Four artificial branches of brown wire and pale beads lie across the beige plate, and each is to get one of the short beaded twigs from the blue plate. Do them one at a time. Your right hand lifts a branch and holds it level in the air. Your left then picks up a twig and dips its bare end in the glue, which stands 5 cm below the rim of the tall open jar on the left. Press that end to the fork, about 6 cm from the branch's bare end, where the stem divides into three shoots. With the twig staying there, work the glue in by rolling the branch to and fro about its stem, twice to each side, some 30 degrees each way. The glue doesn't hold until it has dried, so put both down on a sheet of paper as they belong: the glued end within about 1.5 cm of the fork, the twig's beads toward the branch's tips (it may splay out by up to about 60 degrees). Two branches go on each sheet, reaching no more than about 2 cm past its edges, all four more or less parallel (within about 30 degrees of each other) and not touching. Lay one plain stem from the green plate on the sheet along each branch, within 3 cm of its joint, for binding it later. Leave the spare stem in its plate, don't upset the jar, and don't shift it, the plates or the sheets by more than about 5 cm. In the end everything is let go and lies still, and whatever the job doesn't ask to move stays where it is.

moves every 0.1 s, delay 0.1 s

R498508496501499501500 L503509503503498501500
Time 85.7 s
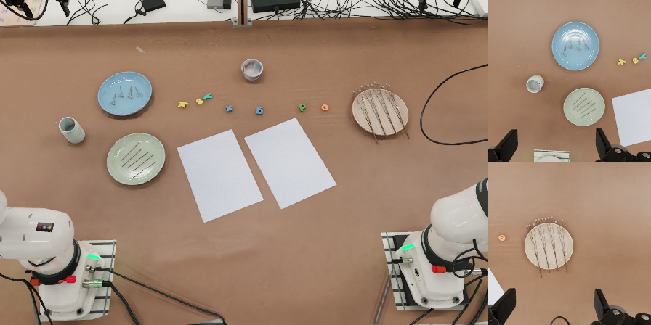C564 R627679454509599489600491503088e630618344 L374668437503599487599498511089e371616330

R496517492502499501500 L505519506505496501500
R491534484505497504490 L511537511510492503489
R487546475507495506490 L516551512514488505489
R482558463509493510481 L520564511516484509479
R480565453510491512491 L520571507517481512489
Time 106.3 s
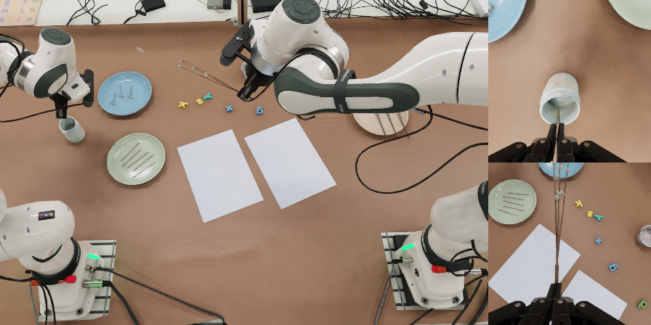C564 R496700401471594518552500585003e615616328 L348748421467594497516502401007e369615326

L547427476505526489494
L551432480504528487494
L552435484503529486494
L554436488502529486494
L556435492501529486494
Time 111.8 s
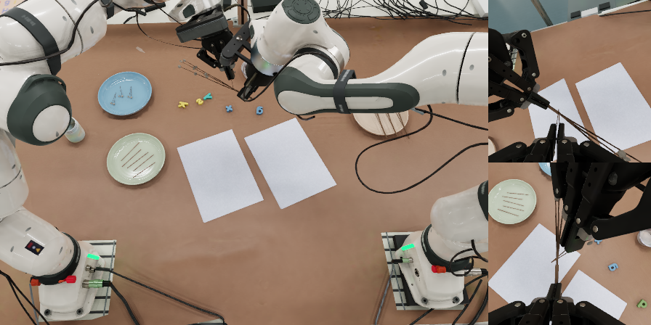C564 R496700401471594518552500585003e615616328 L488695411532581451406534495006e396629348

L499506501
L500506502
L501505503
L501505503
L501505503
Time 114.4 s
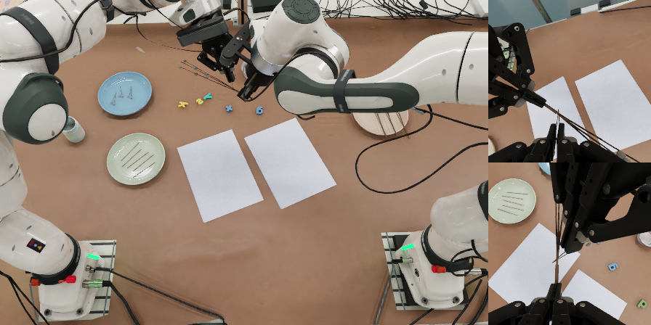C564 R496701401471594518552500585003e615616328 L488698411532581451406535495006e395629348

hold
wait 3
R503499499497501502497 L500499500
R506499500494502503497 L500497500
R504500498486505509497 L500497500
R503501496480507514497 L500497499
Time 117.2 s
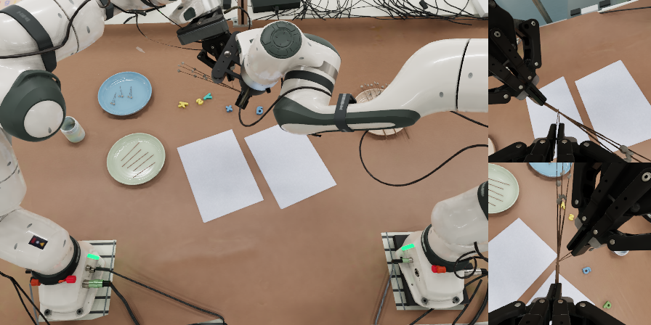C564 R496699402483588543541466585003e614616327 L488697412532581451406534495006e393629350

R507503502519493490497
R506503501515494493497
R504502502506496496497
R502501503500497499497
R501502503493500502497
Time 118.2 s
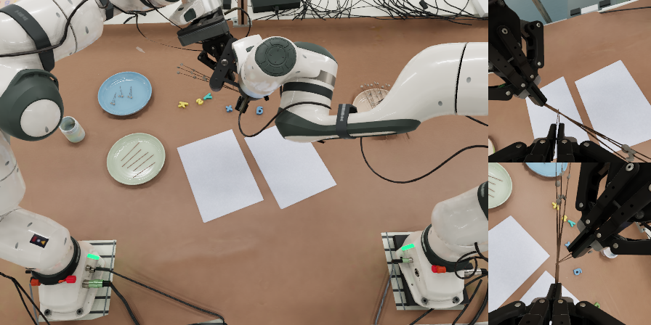C564 R496699401482590539544472585003e614616327 L488697411532581451406534495006e392629350

R496504499468508519497
R497504499468509521497
R500506498469510522497
R502508497471510521497
R502507498475509520497
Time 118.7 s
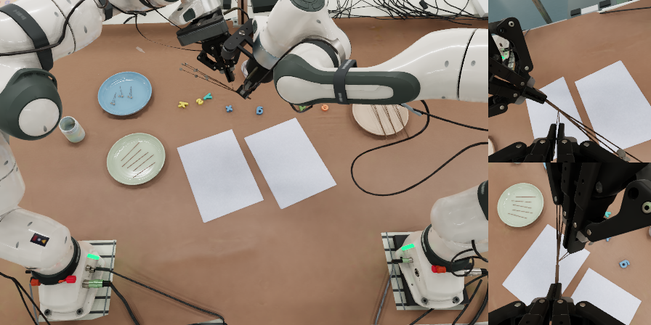C564 R495699400463593504557520580003e616616329 L488697411532581451406534495006e392629350

R503506499477509519497
R503505500482507517497
R503505501485506515497
R504504502491504510497
R505504502495502506497
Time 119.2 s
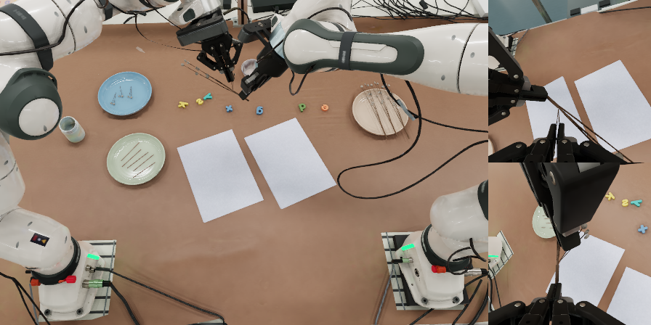C564 R494699399445582487557548566003e617616330 L488698412532581452406534495006e392629350

R503503503501500500497 L501498500
R502502503506499496497 L500498500e496501504
R503503504512496491497 L500497500e495501504
R504504505516495487497 L500497501
R505504506521493484497 L500498501
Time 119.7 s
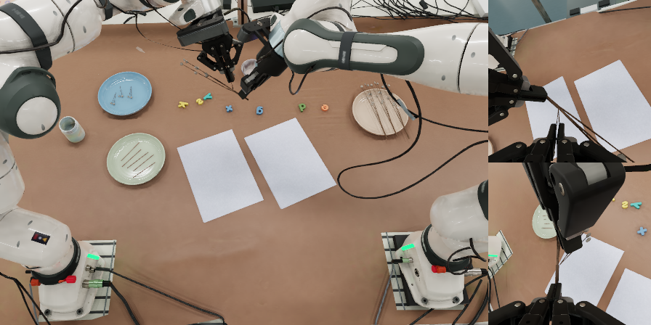C564 R494699399451587492557539572003e616616330 L488697411532581451406534495006e391629351

R506505507524492482497
R507505507528491481497
R508505508531490480497
R511506507532490480497
R514507507533490480497
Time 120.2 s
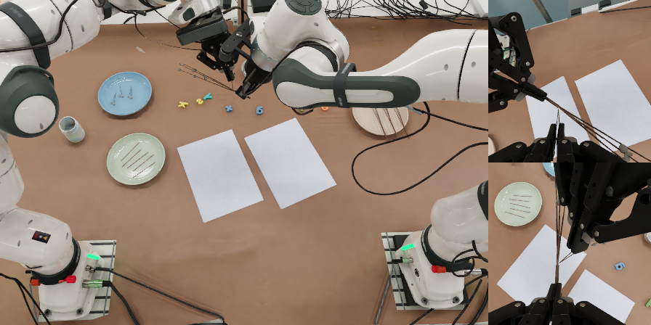C564 R495699400473594521551495586003e615616328 L488697412533581452406535495006e391629351

R514507507531490482497
R514506506530491483497
R513506506525492486497
R512505505522493489497
R510506504515495492497
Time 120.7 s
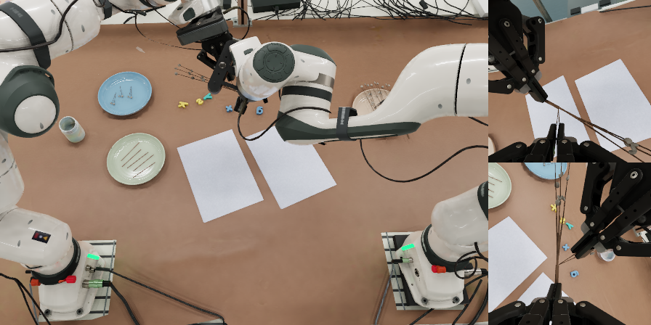C564 R495699402485584552537456582003e614616326 L488697412532581452406534495006e391629351

R509506503511497494497 L500499498
R507505505502499498497 L501499498
R505503506495500501497 L501499498
R504504505488502504497 L501499498
R502505504482504507497 L501499498e496501503
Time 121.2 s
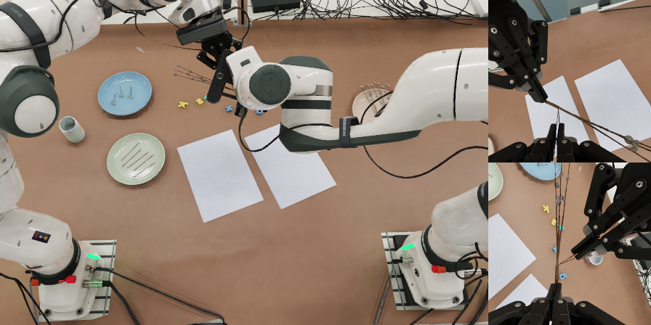C564 R495699402485583554536453581003e614616326 L488697412532581452406534495006e390629352

R501506503476505510497 Le495501503
R500507503473506513497
R501507503472506515497
R501507503473507516497
R502506504480505513497
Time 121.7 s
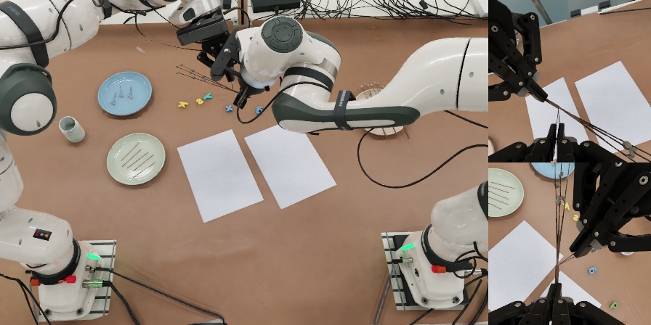C564 R495699400477593528549487586003e614616327 L488697411532581451406534495006e390630352

R503505504486504510497
R505506504492502505497
R506508504497501503497
R506508504
R506508504
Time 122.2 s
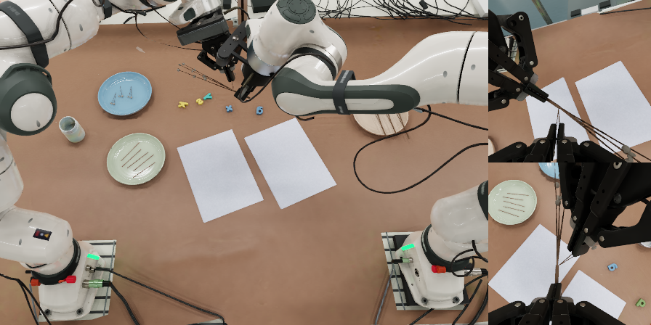C564 R495698400472594519553499585003e615616328 L488697411532581451406534495006e390630352

R506508504
R506508504
R506507504
R506505503
R504502501 L499501502
R501500498 L498501502
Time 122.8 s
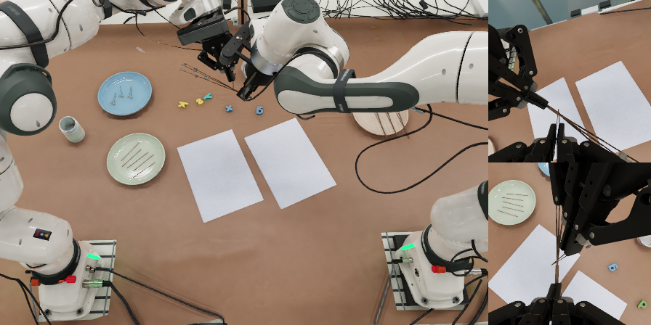C564 R496701402470594518553501585003e615616328 L488697411532581451406534495006e389630352

R500498497 L499501502
R500497497
R500498497
R500499497
R499500498
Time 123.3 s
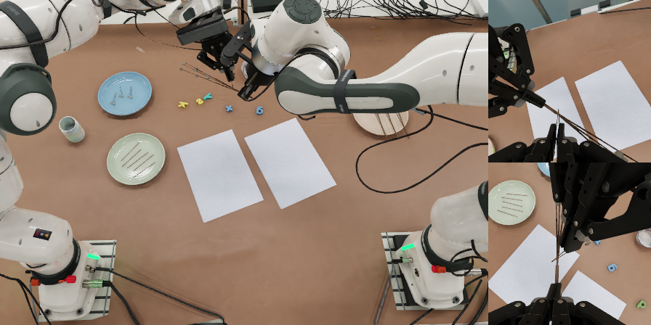C564 R496700402471594519553500585003e615616327 L488697412532581451406534495006e389630352

R499501498
R499501499
R499501499
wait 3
R496511498499496499497 L496505496500496501494
R493521497499493499497 L493509492499492502494
R492529495500491500497 L491516490499489502494
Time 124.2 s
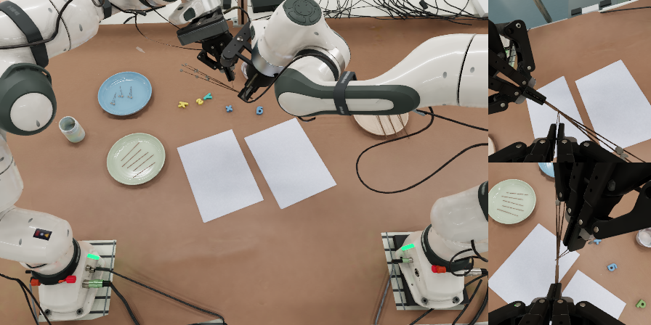C564 R497701400471594518551499586003e615616328 L488698412533581452406534493006e389629352

R491534496500491501497 L489520487499487502494
R491539499500492502497 L488524485499486501494
R492542501500492502497 L488527483498485501494
R490552499501490502497 L487538481498482501494
R488561497500488503497 L486548480498479501494
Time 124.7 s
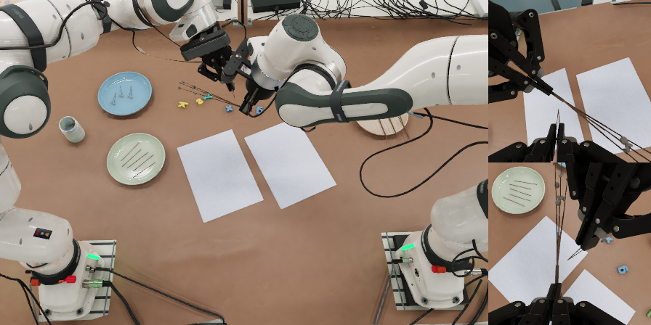C564 R496714398469594514543501590003e614617334 L488710411537582456407531480006e388627349

R487568493500488503497 L486557479497477501494
R486572491499489503497 L485562478496476502494
R486574490499489502497 L489567477494476501494
R486574488499488502497 L493570478493476500494
R486573488500488502497 L493570479494478499494
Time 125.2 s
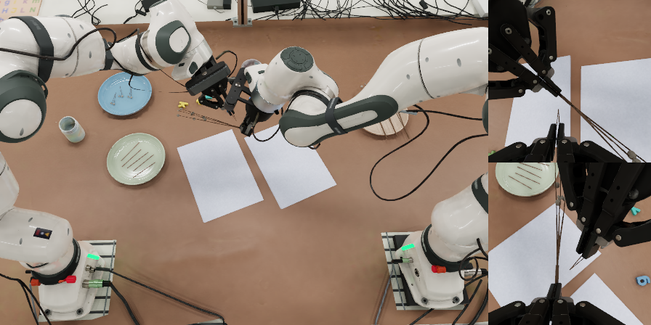C564 R494739394466594509530502596003e611623348 L486736406547581464416529455006e388626348

R485573489501488502497 L494572480495480498494
R485569492501489502497 L494570484495483499494
R485565494501491501497 L494568487495485500494
R489558495501494500497 L495559492494489501494
R494552496501496500497 L497551497493491502494
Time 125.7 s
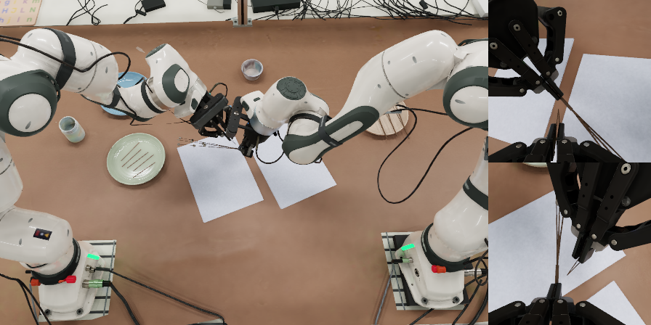C564 R493763391465594505516501599003e604633360 L484762400552580470427524437006e390631353

R497545496501497499497 L496543497495495503494
R499541495 L495538498496498504494
R499533496 L496529497497499503494
R499526495 L496522497498500503494
R497521496 L497517499
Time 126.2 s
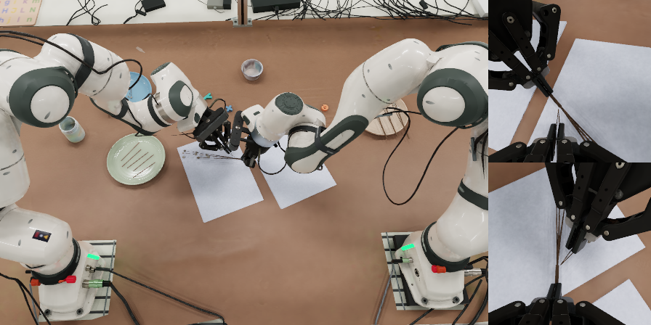C564 R495776390467594504514500599003e598639364 L483776397551579466427518434006e392638360

R495518496 L497514501
R495517497 L497513501
R494516497 L497513501500500502494
R494514498 L497510501
R494512497 L497507502
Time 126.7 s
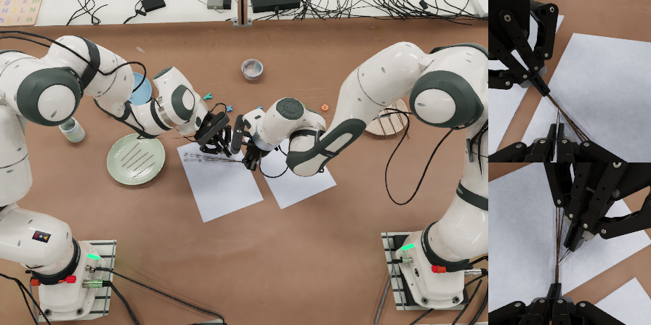C564 R496779390466594505514500599003e596641364 L483780397550580465427517434006e393640362

R494511497 L497505503
R495511496 L497503503
R495511496 L497502502
R495510496 L498502501
R495510497
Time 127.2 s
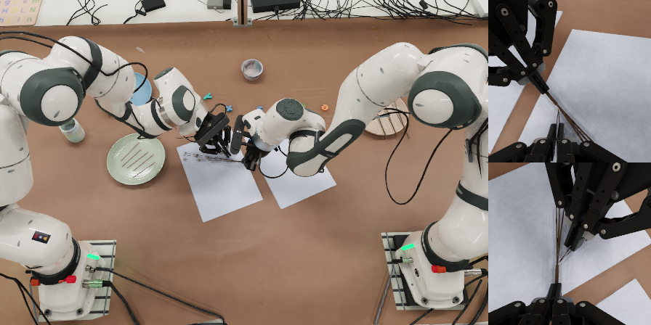C564 R495780390466594505514500599003e596642365 L482781397549580466427516434006e394640363

R496507497
R498504499
hold
hold
R501498500
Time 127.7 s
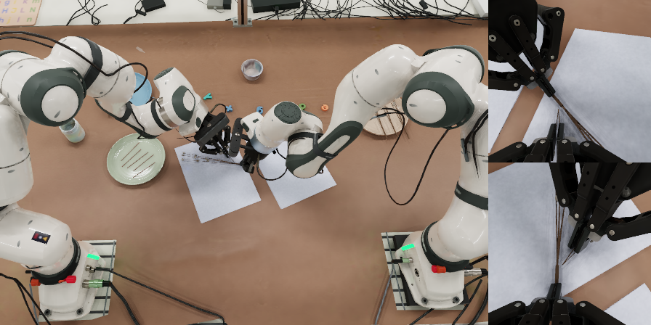C564 R494783389466594504514500599003e594644366 L482781397549580466427516434006e394641362

R501497500
R501497500
R501497500
R501497500
R501497500
R501498500
R501498500
R501498500
R501498500
R501498500
R501498500
R501498499
R502499499
R502500499
R502501498
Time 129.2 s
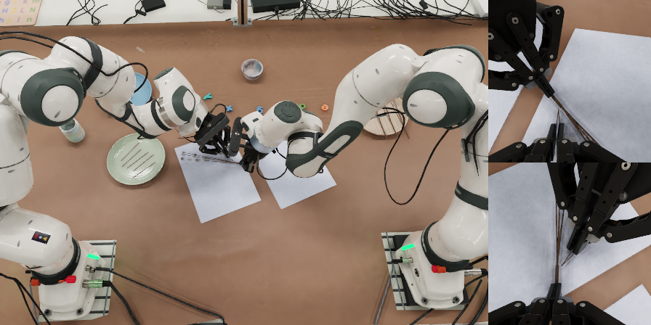C564 R494782390465594505514500599003e595644366 L482781397549580466427516434006e394641362

R502501498
R502500498499500499514 L500499500500500500514
R502500499500500499512 L500499500500500500509
R501499500500500499511 L500499500500500500509
hold
R501492500 L500491500
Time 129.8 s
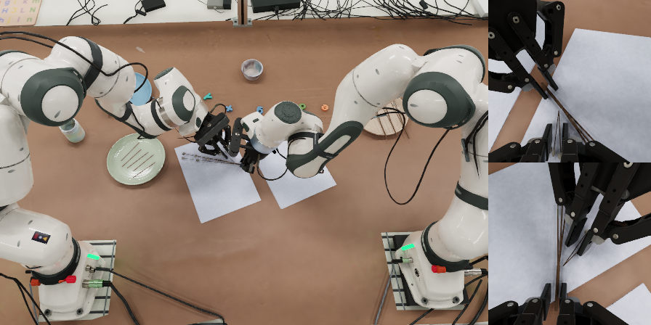C564 R494782389466594505514500599015e595643365 L482781397549580466427516434015e394640362

R501485499 L499483501
R504468500499501499500 L495465501501499503500
R508453501499503499500 L489448500502497505500
R522450508499508499500 L478444496504492508500
R536453513499511499500 L466448491506487511500
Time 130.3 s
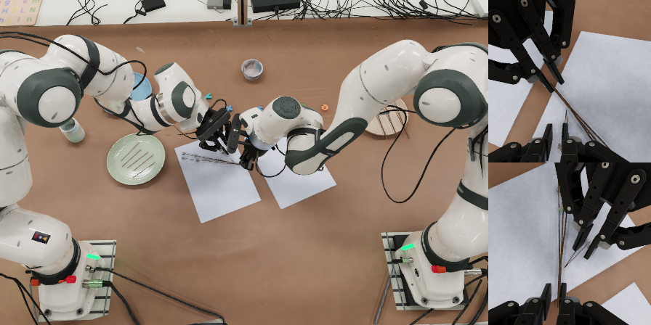C564 R494772390467594506516499599015e600637362 L483773401548582469429515431015e393636358

R557467519499517499500 L452463484507482515500
R571480523499521499500 L443478481507479518500
R579488527499525500500 L439487481506477519500
R579489528500528502500 L439491482505475519500
R578488530501529503500 L440492484503474518500
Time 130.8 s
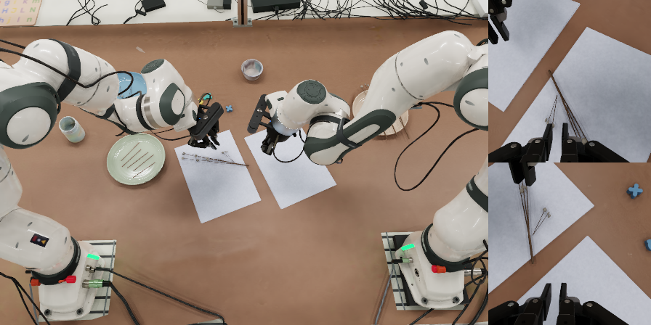C564 R518764399473595513541499591015e611626353 L469766398537592485447507415015e391625343

R577487530502529503500 L441492485501473518500
R576486531502529504500 L442491485500472517500
R575485531502528504500 L442490486499471516500
R574486532503528505500 L443490485499471515500
R574486533503527505500 L442490484498471514500
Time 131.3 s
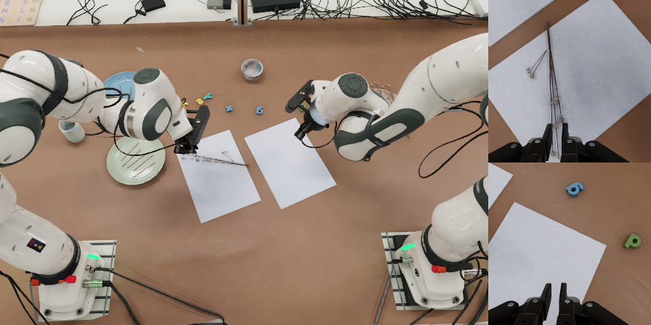C564 R547761411479595523570498571015e619620343 L451767395519598493480497402015e389619333

R574486533504526505500 L442490482497470514500
R573487533504525504500 L442490482496470515500
R573487534505523504500 L443489482496470515500
R573487535505522504500 L444489482496470516500
R573487535505521504500 L445490482496471516500
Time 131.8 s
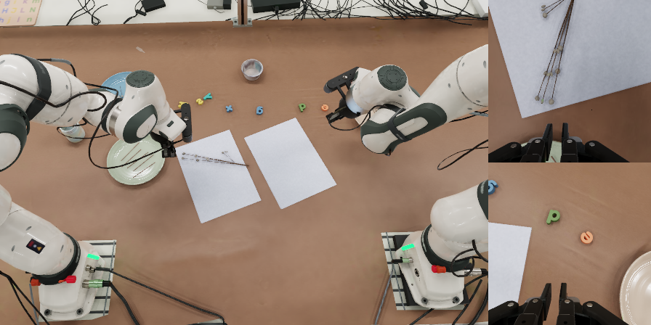C564 R576758424486594532589498546015e624617337 L434767391503600493520492402015e385617329

R574487535504520504500 L445491483496471517500
R573489533504518503500 L446496484495472517500
R573490530504516502500 L448500485495473517500
R566499516504513501500 L453510486494477516500
R560506502504511501500 L459520488494480515500
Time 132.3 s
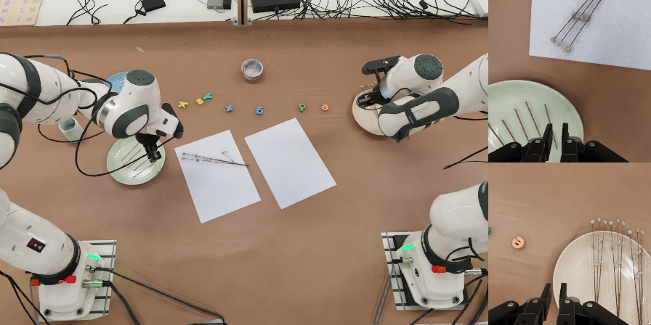C564 R603756434492593537598500521015e628616336 L417767387485598485554495416015e384617329

R545516484504506501500 L469532491495485513500
R532522471503502500500 L478542493496490512500
R520524465 L487540496496495508500
R514525464502497500500 L495535499497498505500
R508519474502497499500 L498522501498499503500
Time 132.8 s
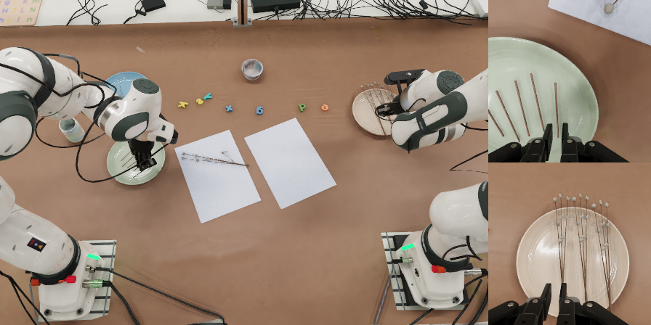C564 R616763424494592538599500515015e630616336 L409779384475595479564500423015e386620336

R505515482502497500500 L498511501
R505510495502497499500 L497503501
R505506503503498499500 L497499500
R504504508503498499500 L497498500
R504503509503498499500 L497498499
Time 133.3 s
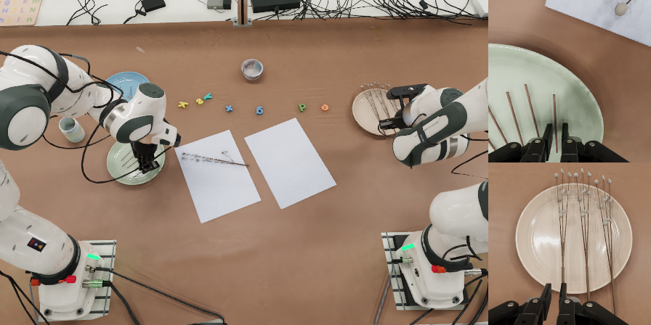C564 R617766417493592538599500516015e630616336 L410782384474594478565500424015e389623341

R503503509 L497498499
R503503509 L497498498
R502504507 L498498498
R501504506 L498498498
R499502505 L498498498
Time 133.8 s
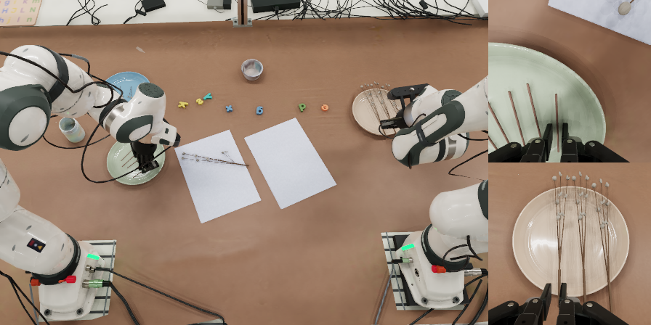C564 R618767418494591540599499517015e630616338 L409782384474594478565500424015e389623341

R499500505 L498498498
R499499504 L499498498
R500498502 L499498499
L499498499
hold
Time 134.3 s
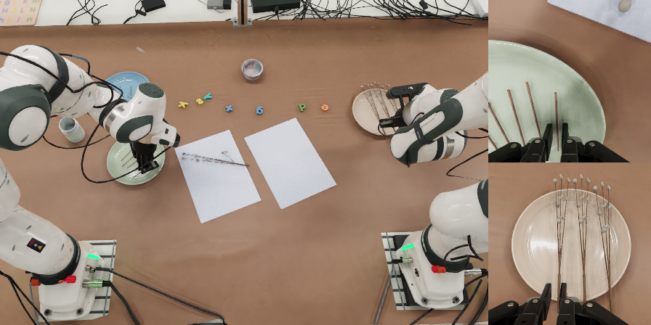C564 R617767420493591540598499518015e631617340 L409782384474594478565500424015e389623341

R500499498
R500499498
R500499498
R500499498
R500499498
R500499498
R500499498
R500499498
R500499498
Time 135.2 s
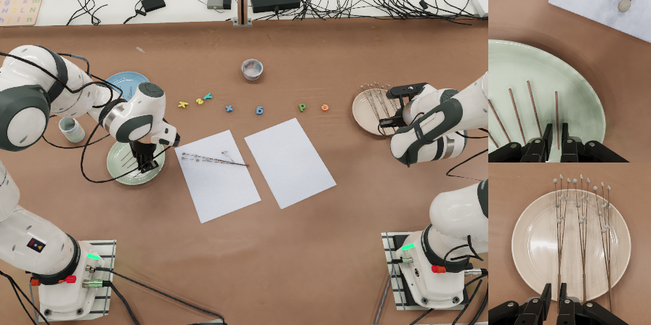C564 R617767420493591540598499518015e631617340 L409781384474594478565500424015e389622341

R501499498
R501499498
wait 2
L501502501
L501503502
L501505502
L501506503
L501507504
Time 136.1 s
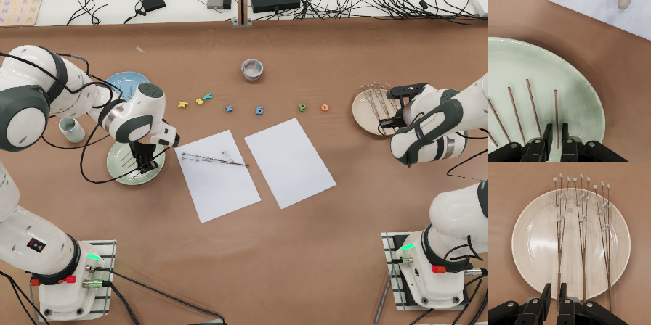C564 R617767419493591540598499518015e630617339 L408781384474594478565500424015e388622341

L501509504
L501510505
L501512505
L501513506
L502514506
L502516506
L502517506
L502518506500500500500
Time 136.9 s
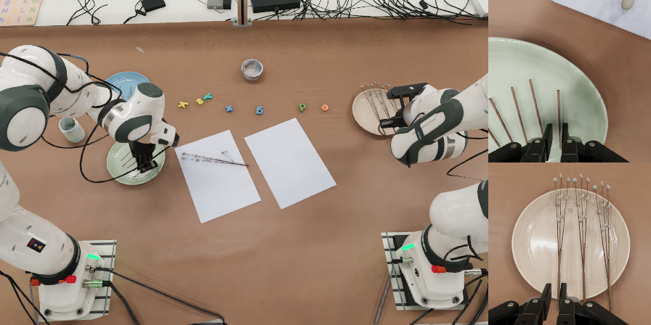C564 R618767419493591540598499518015e630617339 L408782384474594478565501424015e388622341

L502519506
L503518506500500501485
L503518505500500501485
L503518505500499500485
L504517504
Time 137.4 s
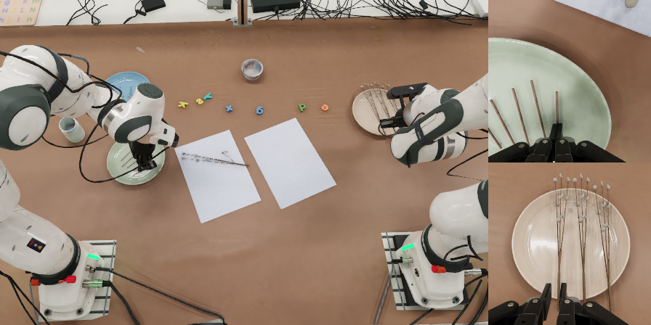C564 R618767419493591540598499518015e630617339 L408782385473594479564501423001e388622341

L504517504
L504518504
L504509504
L504501504
L505482504
L506462504500497500499
L513451503500491500499
L521446500499484500499
L532456496499476499499
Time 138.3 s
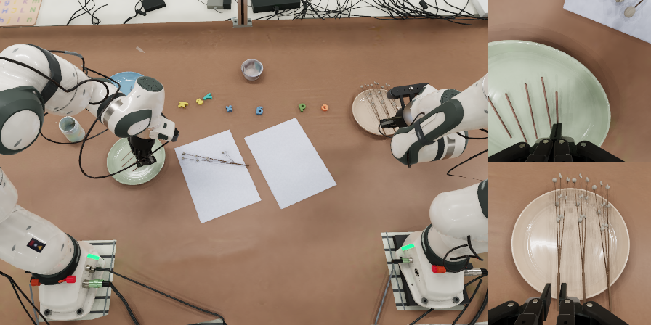C564 R618767419494591540598499517015e630617339 L409773387473594478568502427001e387620337

L539469494499471499499
L544485493499467499499
L546495493498465499499
L547500493497464499499
L548503495496463499499
